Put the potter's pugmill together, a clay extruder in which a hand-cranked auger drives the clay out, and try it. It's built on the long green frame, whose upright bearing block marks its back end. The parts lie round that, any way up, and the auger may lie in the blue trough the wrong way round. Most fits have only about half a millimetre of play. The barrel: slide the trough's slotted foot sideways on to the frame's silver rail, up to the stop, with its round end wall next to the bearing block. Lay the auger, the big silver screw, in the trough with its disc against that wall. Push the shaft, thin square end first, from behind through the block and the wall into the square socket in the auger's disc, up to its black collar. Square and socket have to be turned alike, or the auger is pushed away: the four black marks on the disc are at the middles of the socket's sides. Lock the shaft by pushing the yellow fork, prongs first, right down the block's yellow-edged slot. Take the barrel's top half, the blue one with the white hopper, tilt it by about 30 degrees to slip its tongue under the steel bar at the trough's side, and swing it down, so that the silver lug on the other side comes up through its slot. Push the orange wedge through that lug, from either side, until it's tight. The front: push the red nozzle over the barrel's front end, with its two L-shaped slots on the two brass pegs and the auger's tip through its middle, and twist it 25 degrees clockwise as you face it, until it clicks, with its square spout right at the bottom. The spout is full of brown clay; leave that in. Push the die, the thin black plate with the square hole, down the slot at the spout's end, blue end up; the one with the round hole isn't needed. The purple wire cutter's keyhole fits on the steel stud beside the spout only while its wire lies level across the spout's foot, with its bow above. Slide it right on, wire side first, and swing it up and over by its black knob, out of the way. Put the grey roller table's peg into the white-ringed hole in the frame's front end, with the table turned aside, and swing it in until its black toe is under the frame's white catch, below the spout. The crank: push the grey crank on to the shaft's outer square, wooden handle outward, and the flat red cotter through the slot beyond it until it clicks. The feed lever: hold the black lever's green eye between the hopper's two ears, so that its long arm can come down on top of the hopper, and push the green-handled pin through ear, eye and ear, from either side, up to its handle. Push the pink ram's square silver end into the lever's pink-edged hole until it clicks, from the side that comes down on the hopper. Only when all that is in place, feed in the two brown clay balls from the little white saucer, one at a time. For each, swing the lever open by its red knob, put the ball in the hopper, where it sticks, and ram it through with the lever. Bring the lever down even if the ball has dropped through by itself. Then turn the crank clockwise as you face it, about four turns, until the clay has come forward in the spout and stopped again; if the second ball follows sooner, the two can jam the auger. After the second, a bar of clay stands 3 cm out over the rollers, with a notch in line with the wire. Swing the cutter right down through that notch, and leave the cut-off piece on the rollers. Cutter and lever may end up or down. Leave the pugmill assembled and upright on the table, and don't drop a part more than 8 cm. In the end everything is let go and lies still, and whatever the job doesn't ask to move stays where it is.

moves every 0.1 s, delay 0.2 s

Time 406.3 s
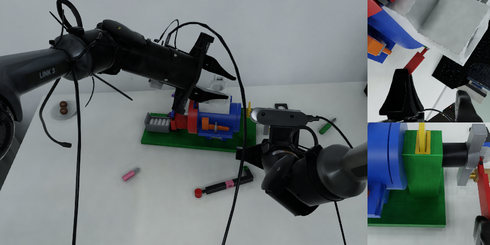C546 R538622353512560579599500485003 L516593363579557521542424550028

R500500503
R500501502
hold
hold
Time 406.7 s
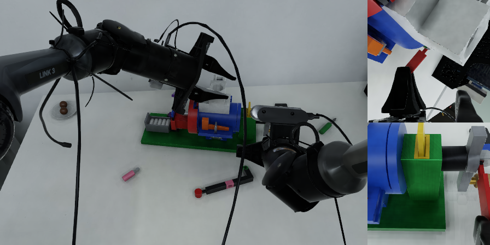C546 R538622354512560579599500485003 L516593363579557521542424550028

hold
R501500504499500499498
R501499507498500499498
R501499506
R501498507498500500498
R502498508497499500498
R501498508
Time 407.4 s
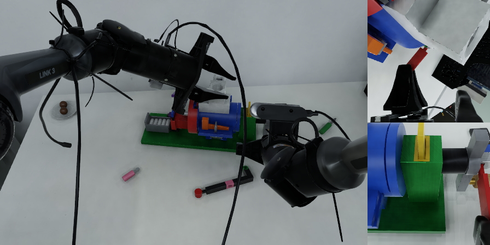C546 R538622355513562578599499484003 L516593363579557521542424550028

R501498508497499500498
R501498506497500500498
R501499504
R500499502
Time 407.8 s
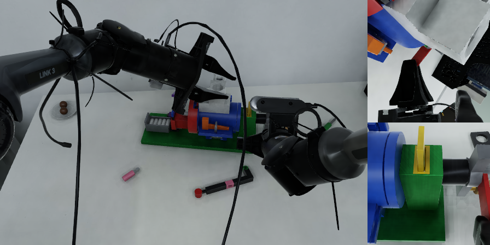C546 R539622358513564576599498485003 L516593363579557521542424550028

R500499502
R500499502
R500499502
R500499502
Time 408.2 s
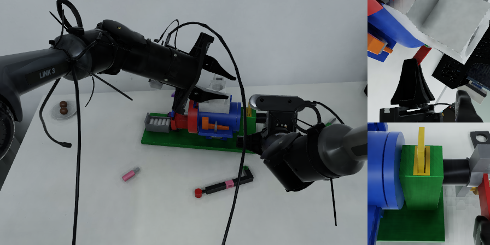C546 R539622358513565575599497485003 L516593363579557521542424550028

hold
hold
hold
hold
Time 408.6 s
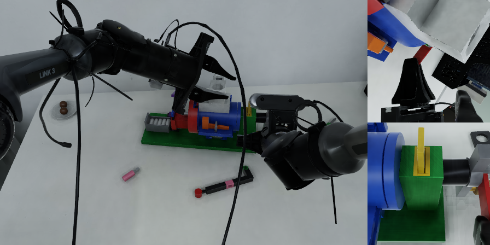C546 R539622358513565575599498485003 L516593363579557521542424550028

hold
R500500500
R500500500500500500514
R500500500500500500513
R500500500500500500509
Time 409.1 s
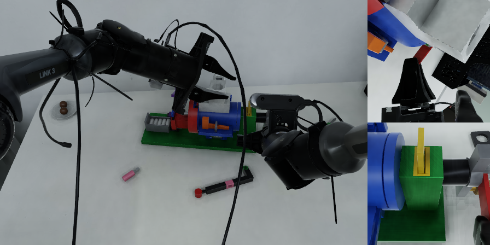C546 R539621359513565575599498485004 L516593363579557521542424550028

R500503497
R500503497
R500503497
R499499493
R499495488
R499490483
R498486478
